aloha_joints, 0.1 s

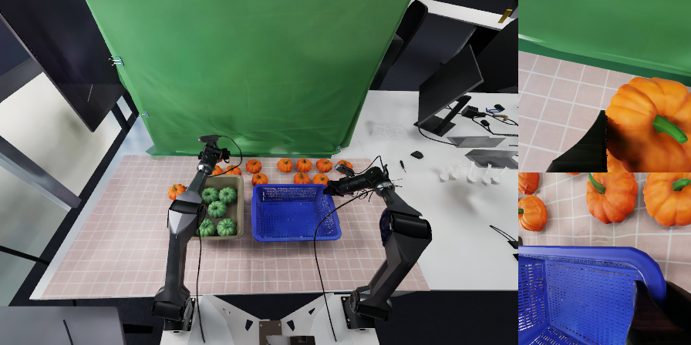R joints -14 113 -82 40 62 -29, 428 -272 92, 25 52 -82, 1 -85 -53, 19. L joints -10 137 -127 19 48 -30, 621 247 113, 64 14 -76, 22 -98 0, 75. Camera -68 57 852, 62 -3 -78, -1 -100 3
[-0.169, 2.384, -2.225, 0.323, 0.834, -0.524, 0.75, -0.249, 1.972, -1.433, 0.707, 1.083, -0.506, 0.19]

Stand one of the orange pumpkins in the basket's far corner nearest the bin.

[-0.254, 2.305, -2.140, 0.394, 0.890, -0.640, 0.69, -0.249, 1.972, -1.433, 0.707, 1.083, -0.506, 0.13]
